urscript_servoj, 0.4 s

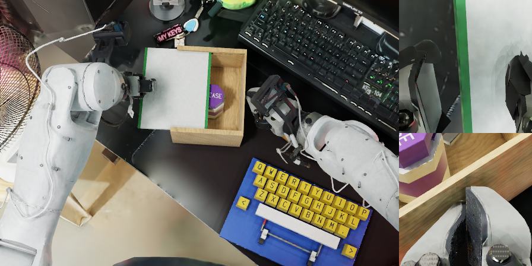R joints -13 -70 -42 -48 -7 -20 -29, 546 -40 74, 44 80 -41, 87 -49 0, 0. L joints 60 -82 -80 -81 62 16 -74, 521 185 109, 40 -24 -89, 9 -95 29, 37. Camera 186 4 1079, 25 4 -97, 17 -98 0
servoj([-0.2331, -1.2260, -0.7395, -0.8343, -0.1212, -0.3559, -0.5015]) # right
rq_move(255) # right
servoj([1.0557, -1.4359, -1.3989, -1.4105, 1.0839, 0.2727, -1.2919]) # left
rq_move(177) # left

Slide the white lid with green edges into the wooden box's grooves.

servoj([-0.2301, -1.2235, -0.7385, -0.8452, -0.1210, -0.3493, -0.4986]) # right
servoj([1.0540, -1.4481, -1.3890, -1.3804, 1.0853, 0.2706, -1.2614]) # left
rq_move(175) # left
